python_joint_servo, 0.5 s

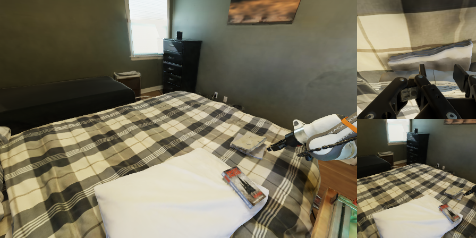R joints -87 43 23 -140 -43 200 -25, 373 -362 161, 52 -5 -85, 9 100 -1, 44. Camera 263 485 710, 64 -57 -52, -64 -77 5
arm.servo_j([-1.516, 0.748, 0.400, -2.446, -0.747, 3.493, -0.432])
arm.gripper.move(0.044)

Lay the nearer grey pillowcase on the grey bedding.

arm.servo_j([-1.407, 0.888, 0.394, -2.304, -0.692, 3.528, -0.441])
